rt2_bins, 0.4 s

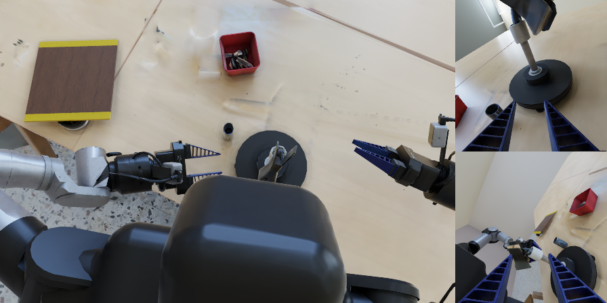R 307 -241 220, 33 94 3, 52 -16 -84, 55. L 253 46 92, 28 -94 -20, -93 -21 -32, 43. Camera 92 -1 983, 21 3 -98, 14 -99 0

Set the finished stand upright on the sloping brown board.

0 128 128 128 128 128 128 117 135 101 136 112 156 106 152
